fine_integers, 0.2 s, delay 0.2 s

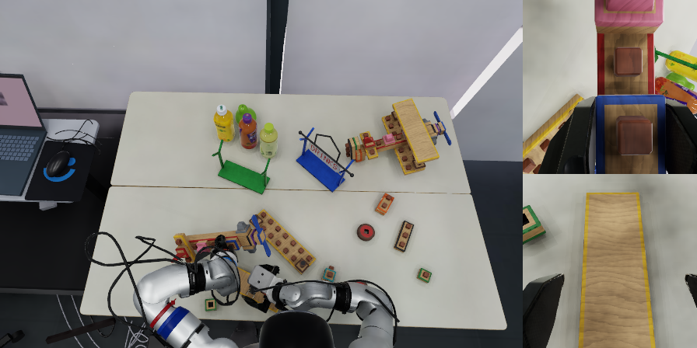R 194 92 70, 32 70 -64, 90 -44 -2, 81. L 288 172 128, 71 18 -68, 60 35 72, 31. Camera 41 49 1048, 44 2 -90, 2 -100 -2
19409,9225,7030,-21140,-13089,-9748,8117,28802,17189,12799,13276,20782,7771,3138

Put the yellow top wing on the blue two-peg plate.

19090,9572,6438,-21277,-13323,-9772,8174,28814,17176,12813,13281,20772,7771,1670
